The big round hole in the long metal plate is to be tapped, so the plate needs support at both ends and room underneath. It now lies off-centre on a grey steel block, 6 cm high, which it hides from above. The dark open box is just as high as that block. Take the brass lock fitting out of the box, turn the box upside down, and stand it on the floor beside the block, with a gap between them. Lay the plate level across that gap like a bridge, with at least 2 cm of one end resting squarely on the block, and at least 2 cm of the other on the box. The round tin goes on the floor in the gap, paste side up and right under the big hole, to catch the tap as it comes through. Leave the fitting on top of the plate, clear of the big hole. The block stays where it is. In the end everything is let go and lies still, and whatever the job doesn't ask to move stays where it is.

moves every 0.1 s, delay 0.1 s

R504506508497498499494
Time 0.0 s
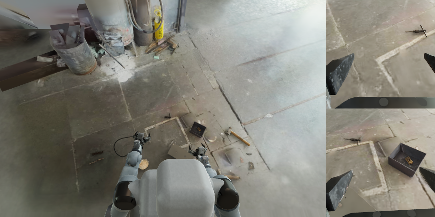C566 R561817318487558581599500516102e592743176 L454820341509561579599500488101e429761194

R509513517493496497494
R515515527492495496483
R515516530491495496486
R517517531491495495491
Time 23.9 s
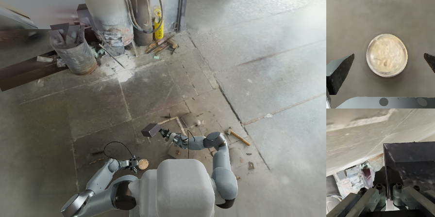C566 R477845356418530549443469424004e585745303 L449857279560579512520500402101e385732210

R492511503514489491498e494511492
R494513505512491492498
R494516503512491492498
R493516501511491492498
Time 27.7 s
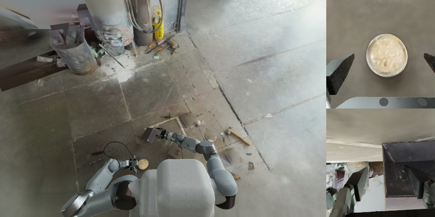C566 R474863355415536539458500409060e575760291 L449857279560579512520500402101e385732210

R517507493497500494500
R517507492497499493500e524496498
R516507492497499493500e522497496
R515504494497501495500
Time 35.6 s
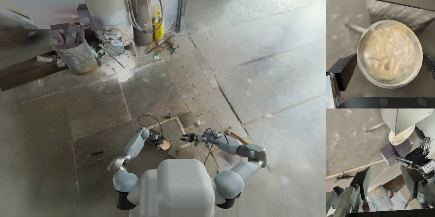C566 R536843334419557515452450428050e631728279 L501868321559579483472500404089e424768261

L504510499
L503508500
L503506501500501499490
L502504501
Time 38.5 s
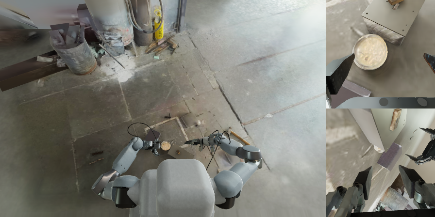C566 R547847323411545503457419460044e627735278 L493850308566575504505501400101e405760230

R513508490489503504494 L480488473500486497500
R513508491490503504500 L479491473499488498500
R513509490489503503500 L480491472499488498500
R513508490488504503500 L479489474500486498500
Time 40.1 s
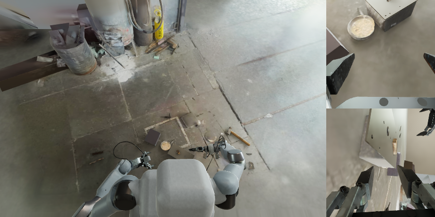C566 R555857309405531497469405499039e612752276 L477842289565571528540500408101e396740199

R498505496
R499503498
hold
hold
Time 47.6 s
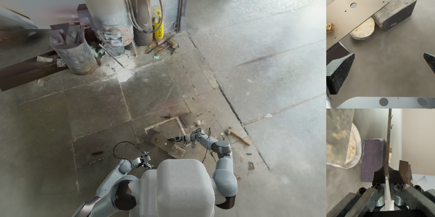C566 R505852330404527497473404499007e594755289 L477842289565571528540500408101e396740199

R509521493500499496495
R509523493500499495495
R509522493500499495495
R509518493500499495524
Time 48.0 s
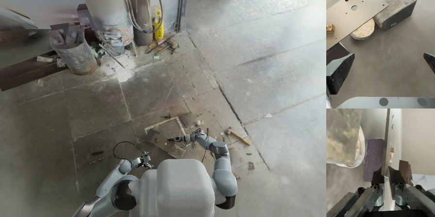C566 R505855330404527497473404499009e591757289 L477842289565571528540500408101e396740199

R508516492500499495523
R506510493499500497517
R503506496499500498505
R503506497e498499502
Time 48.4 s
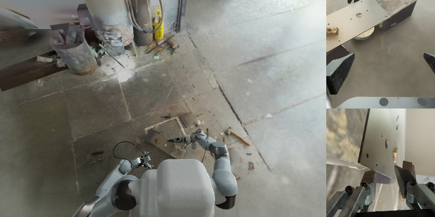C566 R507858328405530496470405499030e591757288 L477842289565571528540500408101e396740199

R503505497
R503503498
R501501502
hold
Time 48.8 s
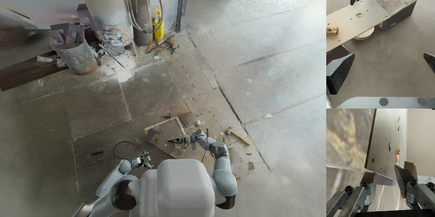C566 R507859327405531496469405499030e591757289 L477842289565571528540500408101e396740199

hold
hold
hold
R498501500500502500500
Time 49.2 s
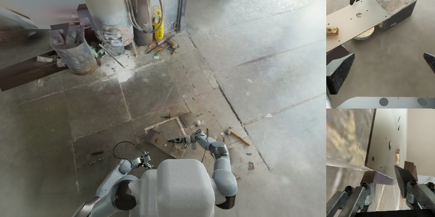C566 R508859328405531496469405499030e591757288 L477842289565571528540500408101e396740199

R495501501501504500500
R493501499500504501500
R493501496499503501500
R496501497499502501482
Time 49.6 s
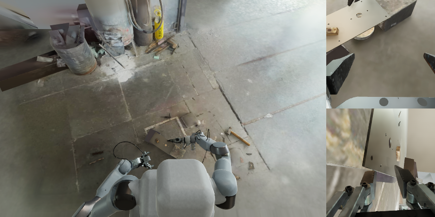C566 R506860329405532501468405500030e592757288 L477842289565571528540500408101e396740199

R498500498500501501482
R500501498500500500488
hold
hold
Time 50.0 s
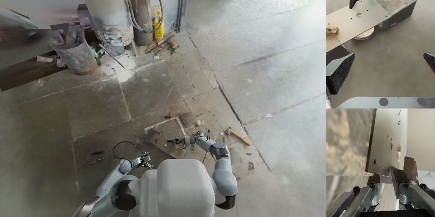C566 R505860328405531501469405500017e592757287 L477842289565571528540500408101e396740199

hold
R501500499
R502500500
R504500500500498500500
R507500500500496500500
R507500502
R505500504
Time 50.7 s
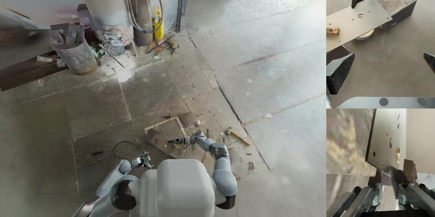C566 R507859328405530498470405500014e591757288 L477842289565571528540500408101e396740199

R503501501500499499519
R502501500500499499519
R502501501500500500513
hold
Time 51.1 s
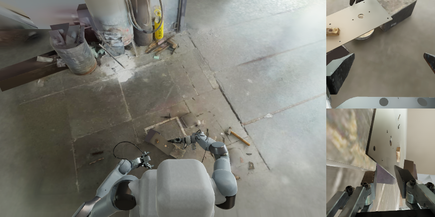C566 R507859328405531498469405499032e590757288 L477842289565571528540500408101e396740199

R502501500
R501501498
hold
hold
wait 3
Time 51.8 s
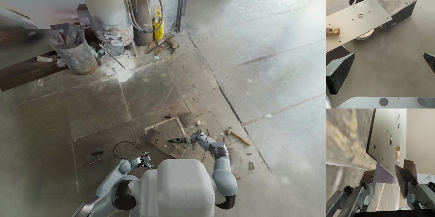C566 R508859328405531498469405500032e590757288 L477842289565571528540500408101e396740199

hold
R503500504 L500501502504501500500
R506499508 L499502504508503501500
R512497514 L499506504512504503491
R517495518501501498500 L500507505515505503491
R522486519501503496507 L502508504516506502487
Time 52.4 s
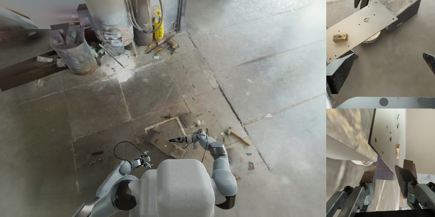C566 R512859331405531497469405500032e592755289 L477843292565567537534518408095e396740198

R523477515501504496507 L501509506516506503492
R520469510500504498517 L500509506516506503489
R515468507500504498513 L501508508517506502492
R517469505500504498525 L500509508517505503489
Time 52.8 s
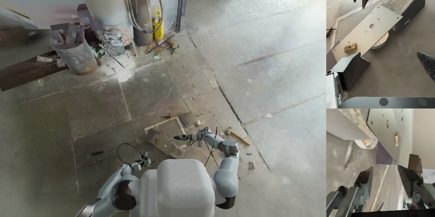C566 R523851335408539503461408503048e609746288 L477845296566558547524543413082e399742198

R520469505501505498519 L500509507517505503492
R521471505501505497528 L500508507517506503489
R521471504500504497520e530468493 L499509508516506503492
R519472505501504497526e525470494 L500509509516505503488
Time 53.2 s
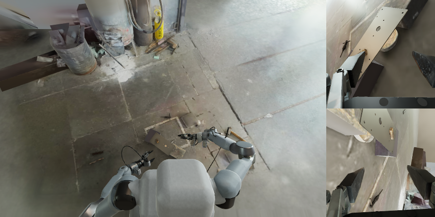C566 R533841337411544510457410506080e623734284 L477847299568548555514565426069e402747199

R519476504501503497517 L500509509517505503492
R512482502500502498515 L500509508517506502489e500512520
R507487503500502499508 L499510508516506503492e497512525
R502492503 L499511507516507504488
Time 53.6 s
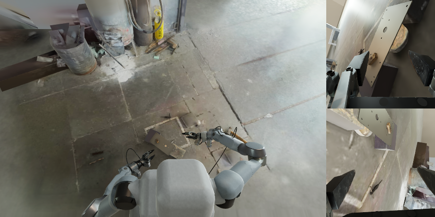C566 R540835337413547513453412508100e630727281 L477849303572535560506583445057e405752204

R500496502 L500510508517506503492
R499497503 L499510509517505503489
R499497503 L499511508516505503492e506515529
R499498504 L499511509516506503488e506515532
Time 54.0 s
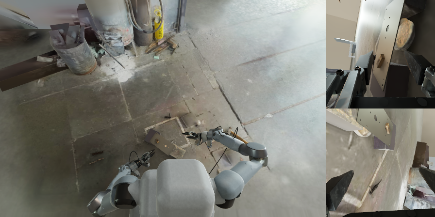C566 R540834337413547513453412508101e631725281 L477852306576522562499595468044e408759214

R499498504 L500511508516507504492
R500498503e499495506 L500511509514505504490
Re499495506 L501512508511503503493
L502510506508503502495
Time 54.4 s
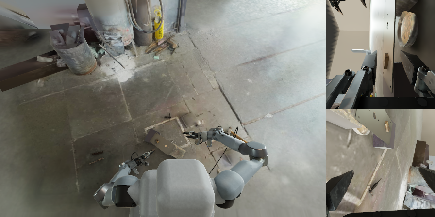C566 R540834338413547514453412508101e631725282 L477854310580512559493599490032e412764224

L503509504503502501500
L502508504
L505507503
L506507503501500500500
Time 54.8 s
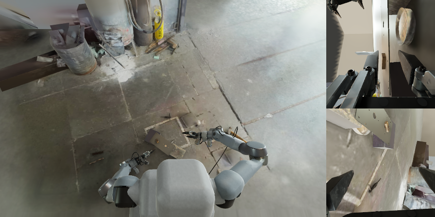C566 R540834338413547514453412508101e631725282 L478857311581511558492599493031e416767230

L505505503
L503503501
hold
hold
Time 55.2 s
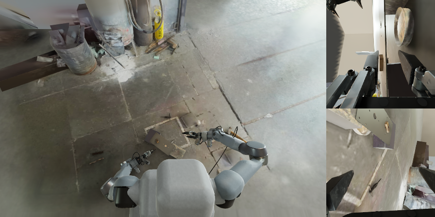C566 R540834338413547514453412508101e631724282 L479859312580510559492599494031e418768231

hold
L504500502
L507500504
L512500509
L516500512
L517499513
L516499512
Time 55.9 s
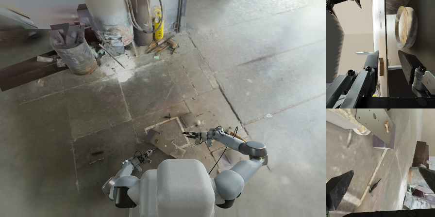C566 R540834338413547514453412508101e631724282 L484859316580510559492599494031e420769233

L514499509
L512499508
L508500505
L505500504
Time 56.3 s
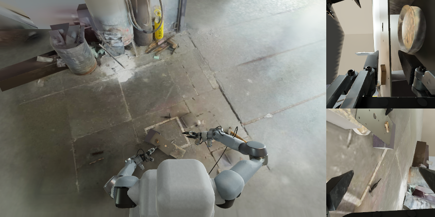C566 R540834338413547514453412508101e631724282 L489859319580510559492600494031e422770234

L502501502500500500470
L501501501500500500470
L501500500499500500481
L501502499
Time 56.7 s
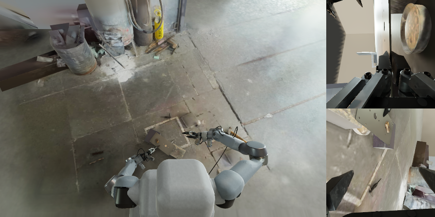C566 R540834338413547514453412508101e631724282 L489858320580509559493600495004e422771235

L500503498
L500504498
L500501498
L499499498
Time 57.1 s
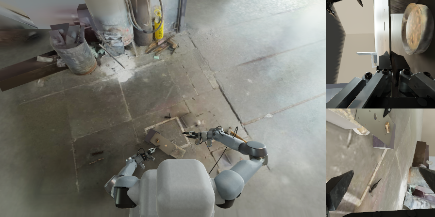C566 R540834338413547514453412508101e631724282 L489858320580509559493600494004e421770234

L500493498
L501488498
L504491498501496500498
L508495499501492499499
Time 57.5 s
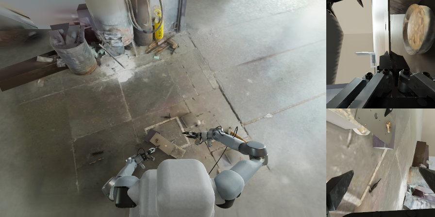C566 R540834338413547514453412508101e631724282 L489856319579511560491599493003e420769230

L507496501500494499499
L505498502
L502501503501499499499
L501504503
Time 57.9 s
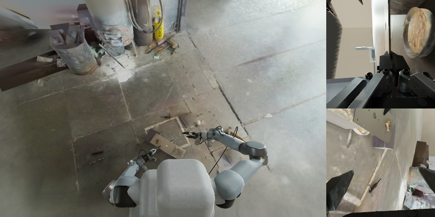C566 R540834338413547514453412508101e631724282 L491856318576511564492599492003e421769227

L501503503
L500504503
L500506502
L500505502500499501525
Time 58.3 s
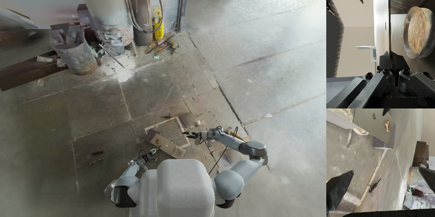C566 R540834338413547514453412508101e631724282 L492857319576509565494600494003e423770228

L499504501500499501524
L500498501501500499517
L501496501501500499505
L502496502
